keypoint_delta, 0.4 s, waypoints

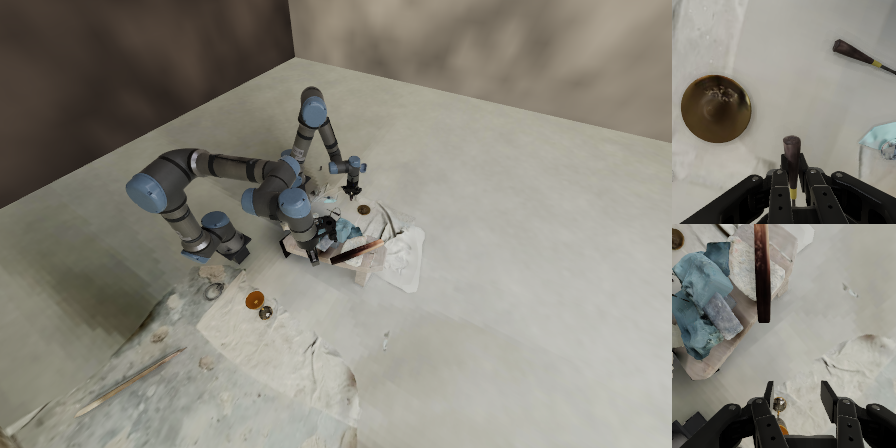R -82 736 405, 8 100 3, 33 0 -94, 53. L 110 1182 1130, -1 100 0, -98 -1 19, 14. Camera 1245, 0 80 60, 100 0 0

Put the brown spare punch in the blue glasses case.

R500500500501500496498500504 L502491506514501498486500503
